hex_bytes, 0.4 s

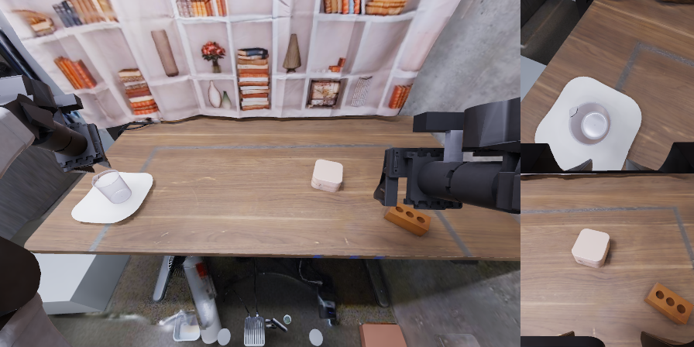R 276 329 243, 2 68 73, 100 1 -3, 74. L -439 366 375, -26 77 58, 91 0 42, 37. Camera 545, -1 72 69, 100 1 0

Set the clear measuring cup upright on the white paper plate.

done
